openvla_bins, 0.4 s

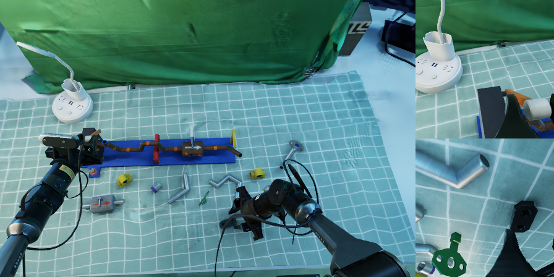R 82 234 836, -45 48 75, 30 87 -38, 39. L -336 2 800, 10 -59 80, 99 13 -2, 33. Camera 902, 2 -43 -90

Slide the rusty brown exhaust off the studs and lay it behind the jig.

128 128 128 128 128 128 103 128 128 128 128 128 128 86
